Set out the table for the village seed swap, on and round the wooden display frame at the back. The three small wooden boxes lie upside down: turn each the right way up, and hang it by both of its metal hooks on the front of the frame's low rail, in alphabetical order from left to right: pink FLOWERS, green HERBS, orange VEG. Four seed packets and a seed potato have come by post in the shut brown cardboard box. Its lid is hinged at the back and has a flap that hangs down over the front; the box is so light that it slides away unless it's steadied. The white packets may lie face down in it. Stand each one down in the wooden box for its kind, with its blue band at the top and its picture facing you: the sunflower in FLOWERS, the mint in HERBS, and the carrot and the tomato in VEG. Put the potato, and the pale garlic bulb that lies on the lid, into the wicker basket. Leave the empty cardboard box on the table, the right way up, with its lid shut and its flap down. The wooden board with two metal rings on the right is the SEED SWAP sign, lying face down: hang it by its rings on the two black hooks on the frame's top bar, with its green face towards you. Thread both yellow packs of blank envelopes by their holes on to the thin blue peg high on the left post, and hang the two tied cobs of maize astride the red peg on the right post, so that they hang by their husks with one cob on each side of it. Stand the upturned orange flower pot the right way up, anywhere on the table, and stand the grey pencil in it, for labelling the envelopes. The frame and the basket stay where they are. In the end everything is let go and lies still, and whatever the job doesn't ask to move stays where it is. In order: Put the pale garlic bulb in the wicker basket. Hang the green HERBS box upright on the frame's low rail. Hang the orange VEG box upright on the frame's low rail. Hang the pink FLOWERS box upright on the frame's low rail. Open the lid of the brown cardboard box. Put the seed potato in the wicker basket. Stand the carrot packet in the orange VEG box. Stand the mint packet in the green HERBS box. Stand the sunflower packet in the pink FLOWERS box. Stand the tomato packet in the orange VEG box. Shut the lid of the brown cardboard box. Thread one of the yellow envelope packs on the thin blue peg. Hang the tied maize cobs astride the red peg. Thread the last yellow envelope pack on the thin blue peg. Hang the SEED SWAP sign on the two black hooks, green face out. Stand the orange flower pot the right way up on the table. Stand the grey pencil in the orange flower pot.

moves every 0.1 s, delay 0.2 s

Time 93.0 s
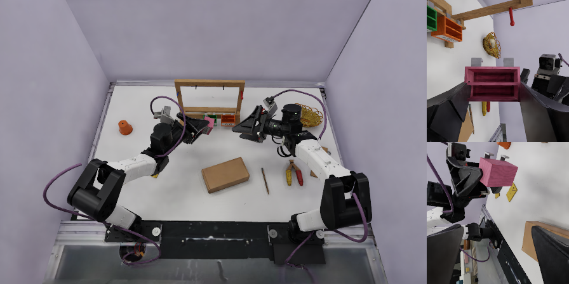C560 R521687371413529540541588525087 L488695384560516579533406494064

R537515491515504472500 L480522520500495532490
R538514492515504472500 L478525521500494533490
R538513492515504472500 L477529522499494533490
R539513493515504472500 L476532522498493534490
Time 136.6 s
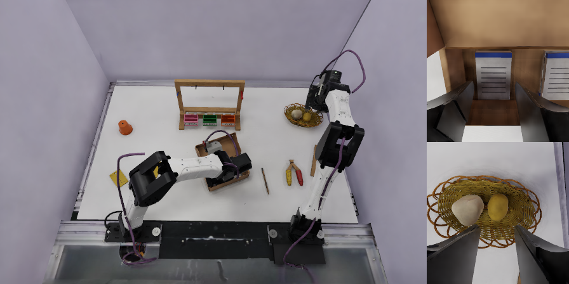C560 R611717422514584552597499475043 L500736345481587546593500538056

L500504501
L500504501
L499504501
L499504501
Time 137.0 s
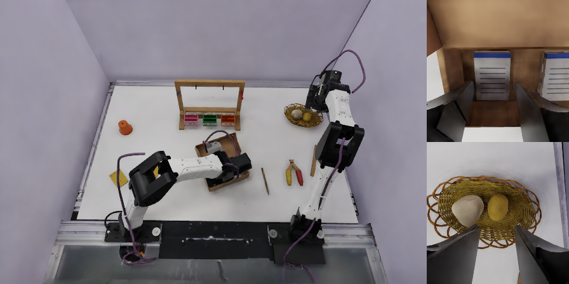C560 R611717422514584552597499475043 L500737345481586547593500538056

L499504501
L499503500
L499502500
hold
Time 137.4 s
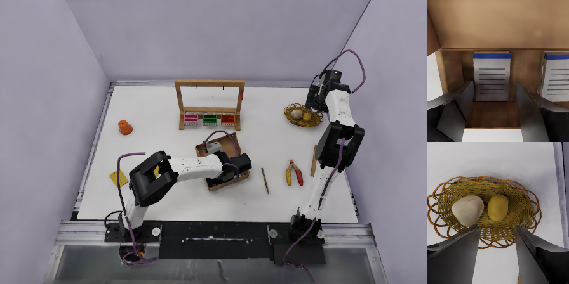C560 R611717422514584552597499475043 L500737346481587546592500538056

hold
hold
R493498497501498503500 L500500500500500500475
R486496494502496506500 L500500500500500500475
R473490488503492511500 L500493499500500500481
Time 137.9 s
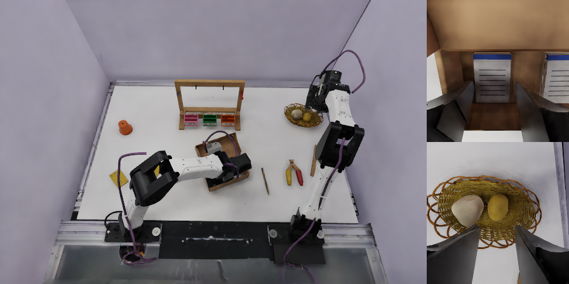C560 R610718422514584552597499475043 L500738346481587546592500538053

R463478486506488515500 L500487498500500500489
R465466490509489514500 L500485498500500500489
R461459492512488515505 L502470497500500499489
R459460492512487516505 L505455496
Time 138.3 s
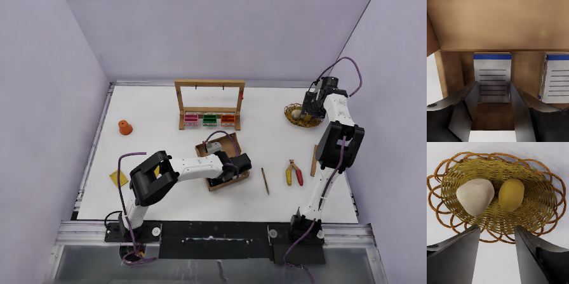C560 R604723417503587549598508480043 L500738345481587546592500538043

R461469490509488515500 L507451497502501497490
R459470489509487516500 L506449499503504493490
R455470487509486517500 L501451501503507491490
R459471488508487515500 L500458502503507491490
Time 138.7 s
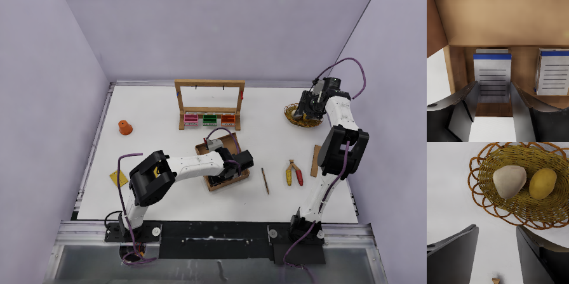C560 R595717413486583554597523489048 L500731346480587545592501538043

R455468488509486517505 L500463505503511489490
R452466487510485518505 L499469510504513486490
R456470487509486516500 L501476510504513487490
R453469485509485517500 L505471513505515483490
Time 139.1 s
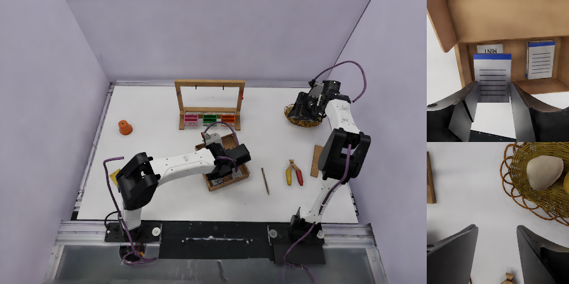C560 R586714409470578555593537499051 L500722346490587548595494532043

R451467485510485519500 L512468515506517481490
R456470486508486517500 L511471513506515483490
R454468484508486518505 L512468515507516481490
R452466484509485519505 L513467515507518480490
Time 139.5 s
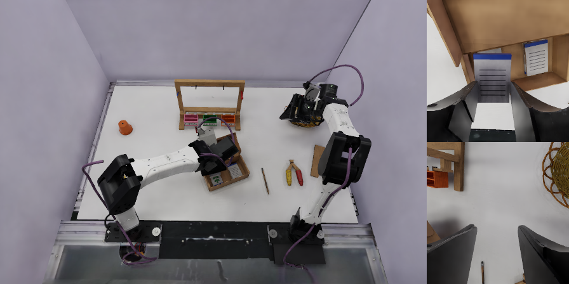C560 R575710405453570554586549511052 L497718349504587548596484521043

R457469483508487518500 L512470512506516482490
R454467482508486519500 L513466514507517481490
R453466482508486520500 L515464514508518479490
R458468483507487518500 L514467511508517481490
